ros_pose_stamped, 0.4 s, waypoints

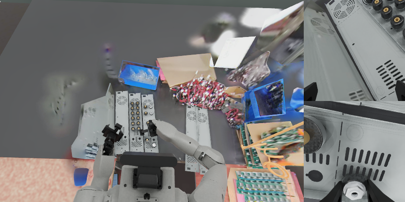R 465 -21 29, -2 0 -100, 95 30 -2, 29. L 444 258 164, 78 1 -62, -32 -85 -41, 90. Camera 64 0 1345, 46 0 -89, 5 -100 2
right_pose: {position: {x: 0.4651, y: -0.0214, z: 0.0287}, orientation: {x: -0.592, y: -0.806, z: 0.004, w: 0.007}}
right_gripper: {position: 0.0285}
left_pose: {position: {x: 0.4439, y: 0.2581, z: 0.1640}, orientation: {x: -0.867, y: 0.242, z: -0.418, w: 0.122}}
left_gripper: {position: 0.0896}

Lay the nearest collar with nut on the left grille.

right_pose: {position: {x: 0.4691, y: -0.0229, z: 0.0558}, orientation: {x: -0.592, y: -0.806, z: 0.001, w: 0.001}}
right_gripper: {position: 0.0174}
left_pose: {position: {x: 0.4423, y: 0.2592, z: 0.1618}, orientation: {x: -0.867, y: 0.243, z: -0.418, w: 0.122}}
left_gripper: {position: 0.0893}
